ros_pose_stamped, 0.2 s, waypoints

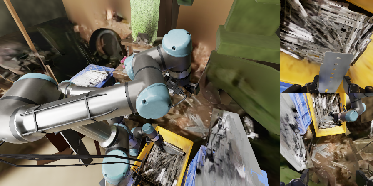R 378 -371 413, 48 0 -88, 0 100 0, 87. L 455 -334 -323, 26 -43 -86, 86 50 0, 50. Camera -107 -520 831, 57 46 -68, 63 -78 0
right_pose: {position: {x: 0.3778, y: -0.3713, z: 0.4127}, orientation: {x: -0.002, y: 0.969, z: 0.001, w: 0.246}}
right_gripper: {position: 0.0875}
left_pose: {position: {x: 0.4551, y: -0.3337, z: -0.3228}, orientation: {x: 0.480, y: 0.837, z: -0.129, w: 0.227}}
left_gripper: {position: 0.0497}

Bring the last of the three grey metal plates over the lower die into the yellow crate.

right_gripper: {position: 0.0876}
left_pose: {position: {x: 0.4519, y: -0.3378, z: -0.3310}, orientation: {x: 0.484, y: 0.835, z: -0.131, w: 0.225}}
left_gripper: {position: 0.0642}
